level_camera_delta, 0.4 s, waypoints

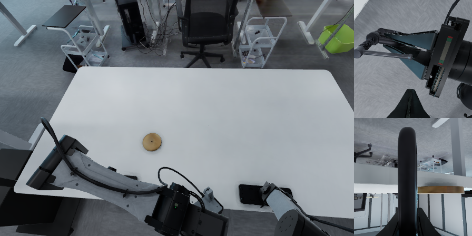R 55 686 -41, -34 58 75, -91 1 -42, 13. L 29 584 -49, 21 94 -27, 61 -34 -72, 0. Camera 723, -4 86 51, 100 4 0

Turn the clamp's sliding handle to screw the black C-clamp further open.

R501498501515500506487 L482496512500500501500
